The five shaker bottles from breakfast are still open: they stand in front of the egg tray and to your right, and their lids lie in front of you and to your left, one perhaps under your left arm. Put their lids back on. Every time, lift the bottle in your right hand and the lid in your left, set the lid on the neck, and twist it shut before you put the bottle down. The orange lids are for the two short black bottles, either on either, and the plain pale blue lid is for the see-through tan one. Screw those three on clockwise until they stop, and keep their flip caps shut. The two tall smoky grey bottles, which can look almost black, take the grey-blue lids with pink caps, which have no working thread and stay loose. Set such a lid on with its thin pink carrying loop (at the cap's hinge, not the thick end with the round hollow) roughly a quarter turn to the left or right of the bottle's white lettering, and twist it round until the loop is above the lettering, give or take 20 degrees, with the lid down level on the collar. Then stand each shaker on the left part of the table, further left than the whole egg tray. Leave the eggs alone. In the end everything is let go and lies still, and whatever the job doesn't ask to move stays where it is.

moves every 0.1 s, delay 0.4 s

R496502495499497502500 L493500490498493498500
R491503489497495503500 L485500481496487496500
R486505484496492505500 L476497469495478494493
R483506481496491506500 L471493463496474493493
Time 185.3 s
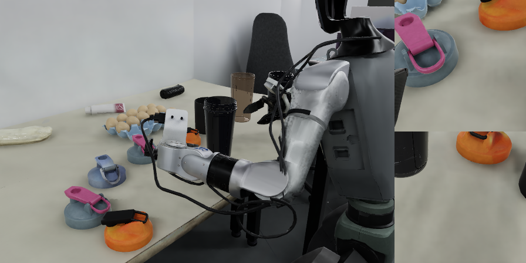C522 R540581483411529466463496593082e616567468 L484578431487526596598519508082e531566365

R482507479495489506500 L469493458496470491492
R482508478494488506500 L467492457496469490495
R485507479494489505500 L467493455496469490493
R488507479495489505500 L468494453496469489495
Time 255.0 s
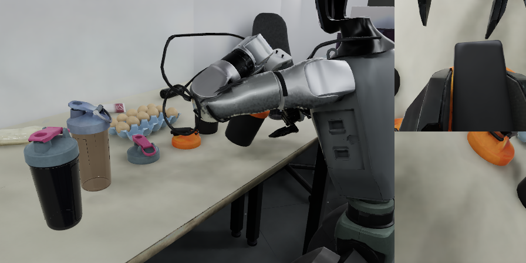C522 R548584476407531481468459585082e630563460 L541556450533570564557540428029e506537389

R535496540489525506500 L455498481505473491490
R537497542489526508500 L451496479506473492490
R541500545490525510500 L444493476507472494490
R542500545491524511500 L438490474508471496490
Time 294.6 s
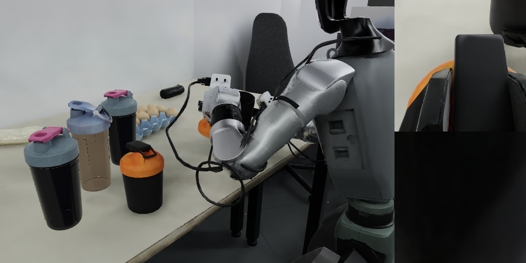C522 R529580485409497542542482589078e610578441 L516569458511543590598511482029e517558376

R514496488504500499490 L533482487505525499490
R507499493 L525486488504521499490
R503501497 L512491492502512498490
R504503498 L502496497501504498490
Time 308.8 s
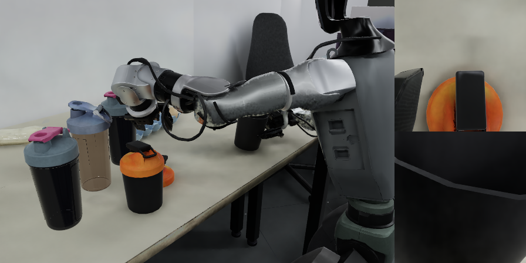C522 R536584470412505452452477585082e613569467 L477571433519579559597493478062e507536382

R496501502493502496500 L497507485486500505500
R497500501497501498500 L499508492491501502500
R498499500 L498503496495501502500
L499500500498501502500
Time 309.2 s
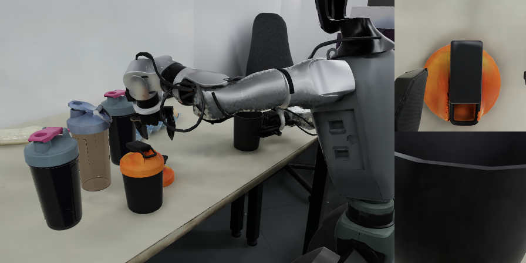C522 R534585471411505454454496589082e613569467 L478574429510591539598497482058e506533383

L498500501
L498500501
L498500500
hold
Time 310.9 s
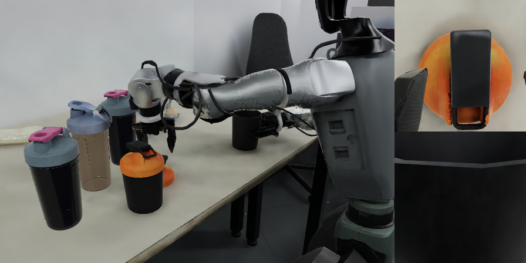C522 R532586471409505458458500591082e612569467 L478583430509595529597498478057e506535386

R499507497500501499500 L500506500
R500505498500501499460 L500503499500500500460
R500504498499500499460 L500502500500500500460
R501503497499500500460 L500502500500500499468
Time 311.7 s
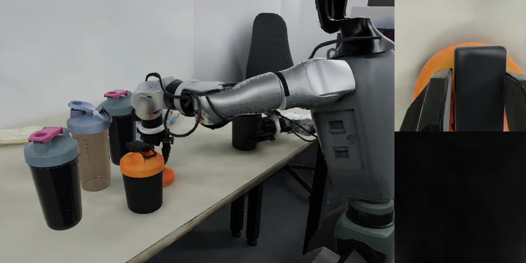C522 R530589470407505462462500593079e610571465 L478589432508595529597499477029e506538389

R501503498 L501498504500496500490
R501503499 L503497515500489500490
R501503499 L505496525501484500490
R501503499 L507496534501478499490
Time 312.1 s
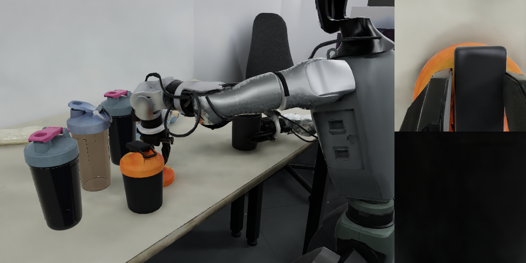C522 R530589470407504463463500593079e610571465 L478589432508595529597498478029e506538389

R501502499 L507496536501474499490
R501502499 L506498535501472499490
R501502499 L504499531500472499490
R501502500 L502500522500479499490
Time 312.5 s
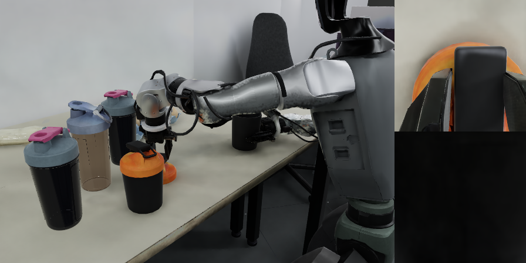C522 R530589470407504463463500593079e610571465 L478590437503596529600500490029e507539394

L502501515500485499490
L499500506500492500515
L500499503501497500515
L501498503508500502513
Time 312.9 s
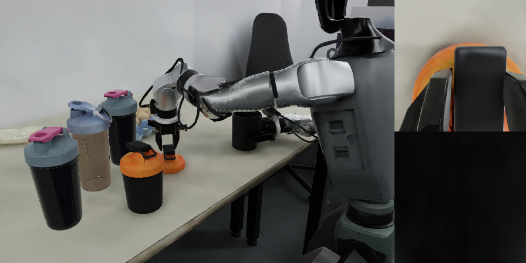C522 R530589470407504463463500593079e610571464 L481590450494596529598500520029e509541406

L501497503516501505500
L501493506527501508500
L502489510535502511500
L501487510538501512500
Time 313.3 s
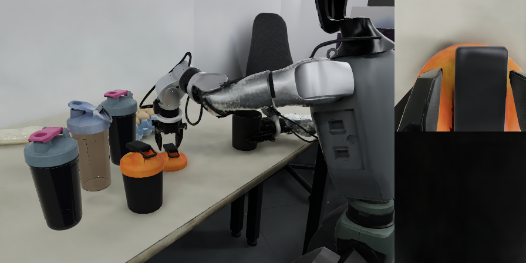C522 R530589470407504463463500593079e610571464 L481591452491596528595500530041e511542409

L501486508538501512500
L500486507530501510500
L501487507523502508500
L501489507514502504500
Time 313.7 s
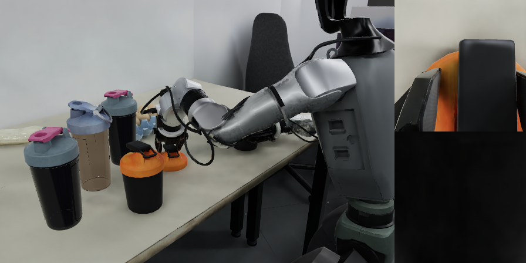C522 R530589470407504462462500593079e610571464 L480593451483582554595500530042e512554395

L502490506508502503500
L502492505504502501460
L502495503502501501460
L503495503502501500471
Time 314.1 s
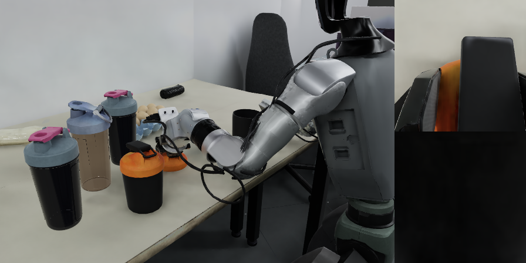C522 R530589470407504462462500593079e610571464 L480592452475560576595499532043e518563383

L502495503501501500472
L502496502501501500472
L502498501
L501498501
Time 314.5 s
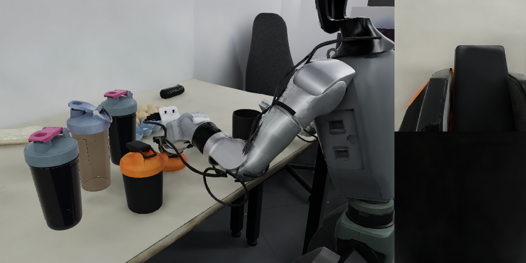C522 R530589470407504462462500593079e610571464 L480591453475557579595499531029e519564383

hold
hold
hold
R500495500501502501490 L504489499501504501490
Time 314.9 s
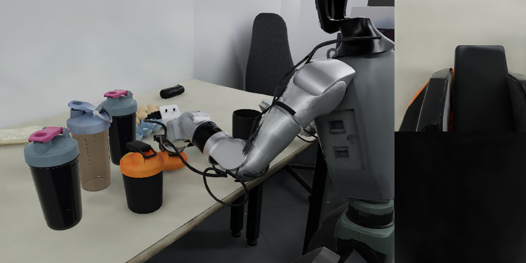C522 R530589470407504462462500593079e610571464 L481590453475556579595499530029e519564383

R500490500502503501490 L509477499501508502490
R500486501504508503490 L525469498502517503490
R500483502508512505490 L538469498503523503490
R500481504511518506490 L551470498506529504490
R500478506513521507490 L558471498507532504490
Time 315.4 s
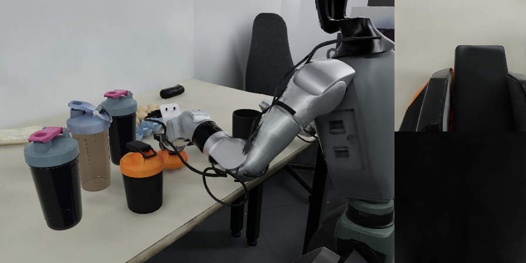C522 R530589470407504464464501593079e611571464 L481588453477555580596500528029e519563382

R500475507514523507490 L563471498508534504490
R500474508513524507490 L565471497509534504490
R500472508513523508490 L566471496510533503490
R500470507512522509490 L567471495510533502490
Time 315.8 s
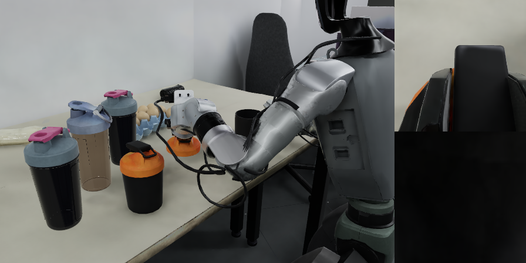C522 R532589470402507480480497598079e617571460 L494578452498552586600503501029e518559376

R499469506512519509490 L562472495509530502490
R499471504511517508490 L557474495508527501490
R499473503510514508490 L549478495506523500490
R499474501509512507490 L541482495504520499490
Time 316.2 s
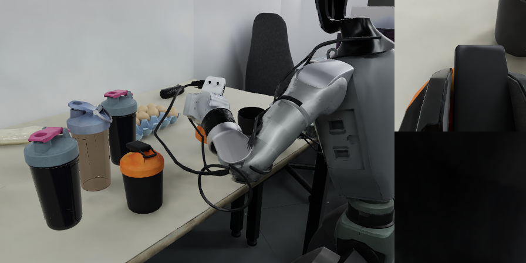C522 R534587473401509510509485598079e623572452 L517568451531543585592509462029e518557371

R498476499507507507490 L525491497502512498490
R496478498505502507490 L511498498500506498490
R495480497503499507490 L503502499
R495481497502499507490 L501502500
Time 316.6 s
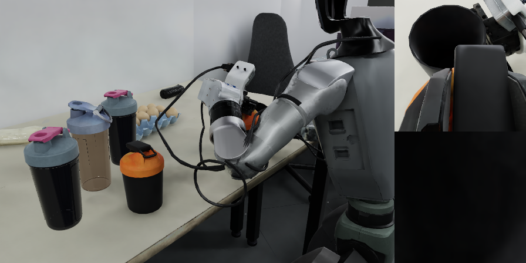C522 R536584475405506532530475592079e623573446 L535558449556535575575517436029e517556373

R495481497502499507490
R495480497503498508490
R496483498502498507490
R498489499501499504490
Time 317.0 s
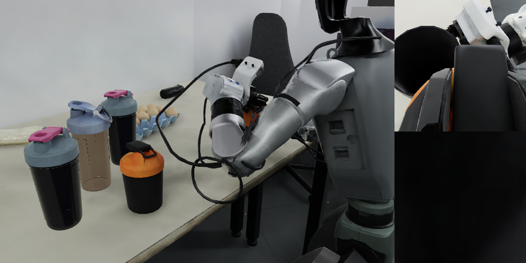C522 R536583475407505537534472590079e623573445 L540556448562534571570517430029e516556374

R499495500
R499498500
hold
hold
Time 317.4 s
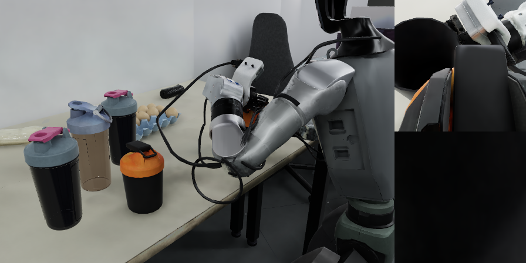C522 R535580475407499536534472590079e623573445 L540557448562534570570516430029e516556374

hold
hold
L503497514498497500490
R501501501 L507493527497495501490
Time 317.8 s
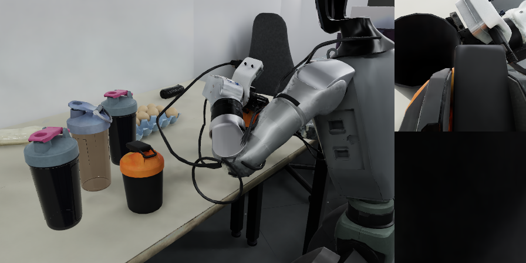C522 R535578475407498535535472590079e623573445 L540557448562534570570516430029e515556376

R501501501501500499490 L511492540494492501490
L513495544491491501490
L512498542490491501490
R501500501501500499490 L507502538490491501490
L503504527492493501490
L500503519494494501490
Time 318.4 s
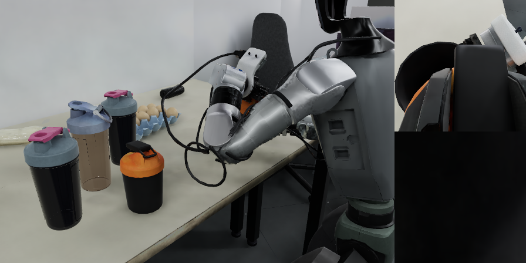C522 R535579475407499536535472590079e623573445 L543552459558535573573517434029e512555387

L498506511494493502490
L499508508494493503490
R500498498 L498510505496493501490
R499498498 L497511504497493500490
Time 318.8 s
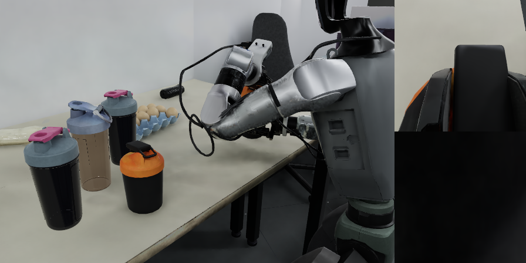C522 R535579475407499536535472590079e623573445 L547551471552542574578513438029e512552404

L495508501499492499490
L493504498500491499490
L492502495502491497490
L491503493503491497490e501510487
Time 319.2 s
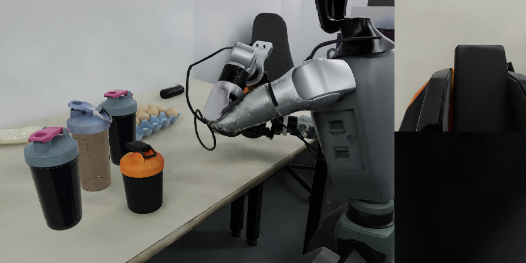C522 R535579475407499536535471589079e623573445 L546554474546547575582510444029e514552408

L494501494506492495490e501512483
R501500502 L495501494507492495490
R501499504 L496503498508491494490
R501499504 L496503499508491495490
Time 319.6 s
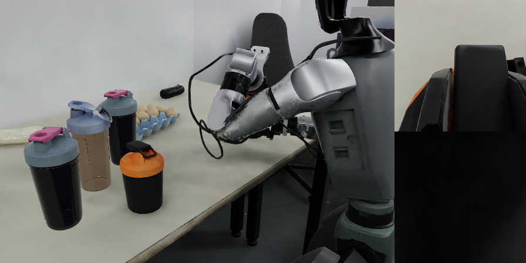C522 R535579475406499535534471590079e623573445 L544556474539546580588508453029e516556407

R501499499500495502490 L502505499506500502490
R500497494500487504490 L509506497504509510490
R499498489500478504490 L513508492502516517490
R498497486501473505490 L514508489500519519490
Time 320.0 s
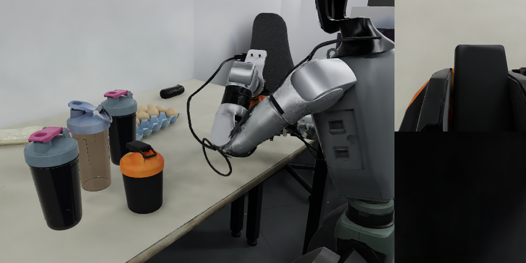C522 R535579474406500534533471590079e623573446 L543556473533535588593504463029e517561401

R499496483503469505490 L515508486499523520490
R501496482504468505490 L515508485498524521490
R502498482507467503490 L514510484498525520490
R503499483508468501490 L513510484497525519490
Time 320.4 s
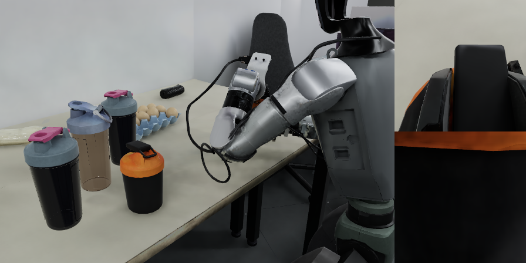C522 R535580473402498519519471594079e624572450 L545557471539533586588515454029e516560397

R504500484509470499490 L511511485497525517490
R505500485509472498490 L509510486497524516490
R505504490509476497490 L507508488499521514490
R506504492509479497490 L505506489499519512490
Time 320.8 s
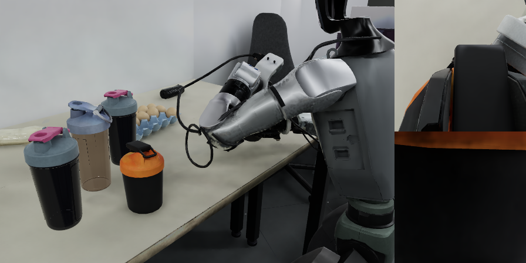C522 R534579468402494483486465592079e621570459 L550559466553545572565534432029e511552396

R505503496505487497490 L503504494499512507490
R503502498502494498490 L500502498500505504490
R502501500 L498501501
L497500502
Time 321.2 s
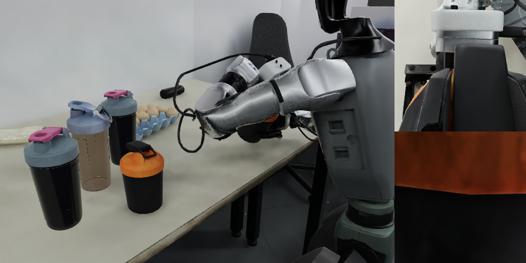C522 R535579463412500452457455579079e616568467 L554562461562557554536540416029e509547397

L497500502
L497499501
L498499501
L498499501
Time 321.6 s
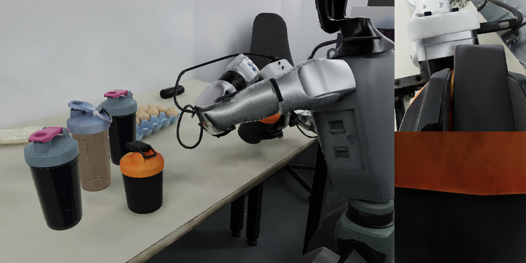C522 R536580462416502446451454574079e614567469 L555563460564560548528541413029e508546398

L498499502
L498500501
L498500501
hold
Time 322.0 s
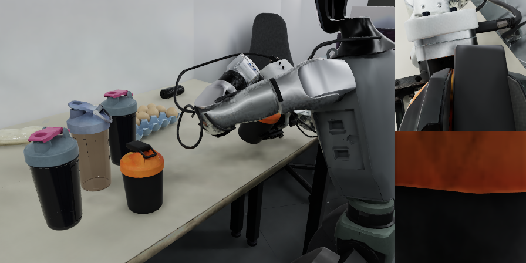C522 R536580462416502445450454574079e614567469 L555563460564560548527541413029e508546398

hold
R502501498505493498490 L500502497500507504490
R503502496509486496490 L502504492499515508490
R504504495512481493490 L503506489499521511490
R507508491513479491490 L505509486498523512490
R506507494509486493490 L504507490498516507490
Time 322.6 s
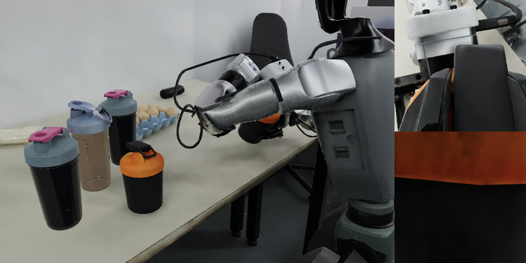C522 R536579462417503444450454573079e613567469 L555563460563561548526542413029e508545398

R505506495504493496490 L503505494498508503490
R503505497501497498490 L501503497498503501490
R502503498 L501502498
R502503498 L501501499
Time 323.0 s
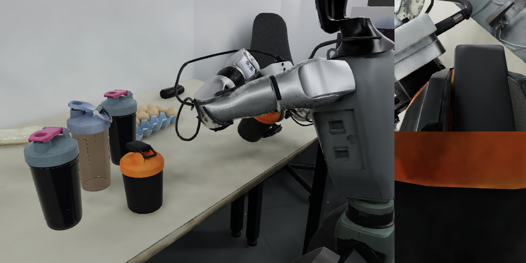C522 R537579462429516431435448556079e609564474 L555564457564568536503544410029e508544400

R502503498
R502503498
R501503498
R501502498
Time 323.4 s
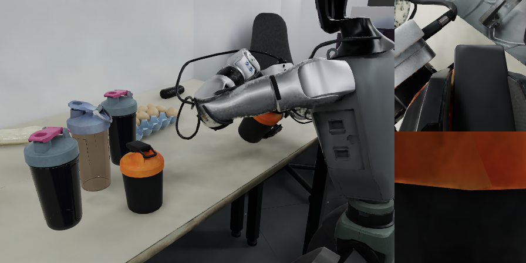C522 R537580461432518429432449552079e608564475 L555564456565569532498544410029e508543400

R501501498
hold
hold
R502502499505493496490 L500502496500507503490
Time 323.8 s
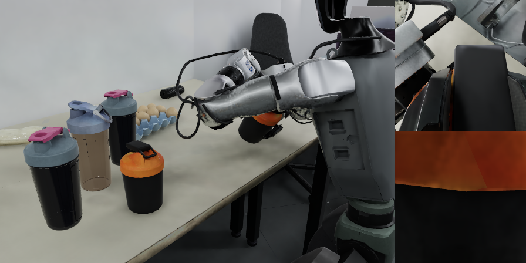C522 R537580461432518429432449552079e608564475 L555565456565570531498543410029e508543401

R504504498510487492490 L500505492500515507490
R505506498514484489490 L499507490501520510490
R506507500514484487490 L498508490501522512490
R504505500509490491490 L498506494501514508490
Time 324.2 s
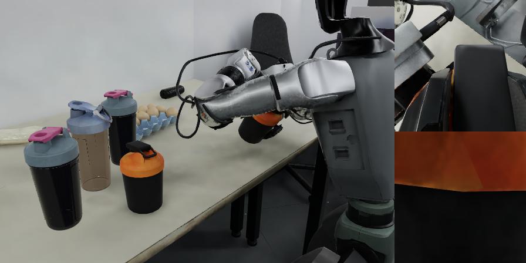C522 R538580461433519428431449551079e608563475 L556565456565570530496543410029e508543401

R502504501504496495490 L498503498501507504490
R501503500 L499502499
R501501500
hold
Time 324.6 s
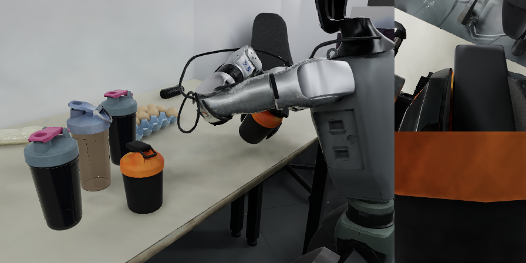C522 R539581460451537421418451529079e603560479 L556566452563576516472541413029e509542404

hold
R502503501505495494490 L498503498502507504490
R504504501510489489490 L497505495502515508490
R506506501514486485490 L496507492503521510490
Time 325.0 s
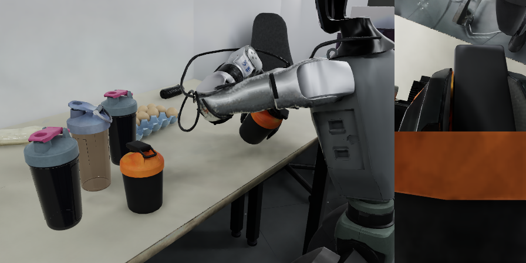C522 R539582460453540421416452526079e602559479 L555567452562577514468541414029e509542405

R508507500514485483490 L496508491503524511490e501487510
R506505499509490488490e487483508 L499507491502518508490e500488506
R504502497504494494490e493488506 L501505491500511505490
R502501496500498498490 L503503493499505501490
